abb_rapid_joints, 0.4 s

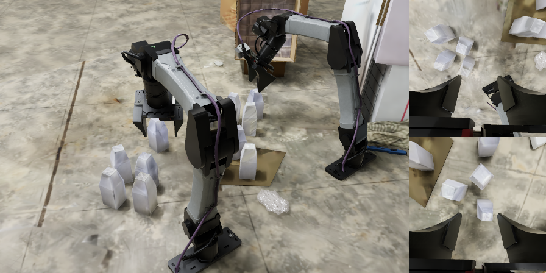R joints 3 111 105 -68 -32 -63, 407 -222 166, 20 54 -82, 95 -32 2, 78. L joints -4 80 92 -83 11 30, 253 277 243, 31 -21 -93, -58 -81 -1, 78. Camera -499 677 836, 65 -48 -59, -59 -81 0
T_ROB_R: MoveAbsJ [3.4,110.8,104.9,-68.4,-31.7,-63.4], vmax, fine, tool0;
T_ROB_R: g_MoveTo 78.2;
T_ROB_L: MoveAbsJ [-4.0,80.3,92.4,-82.8,11.1,29.8], vmax, fine, tool0;
T_ROB_L: g_MoveTo 78.1;

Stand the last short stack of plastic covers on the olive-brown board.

T_ROB_R: MoveAbsJ [0.8,113.8,109.2,-72.9,-32.2,-66.1], vmax, fine, tool0;
T_ROB_R: g_MoveTo 78.7;
T_ROB_L: g_MoveTo 78.8;
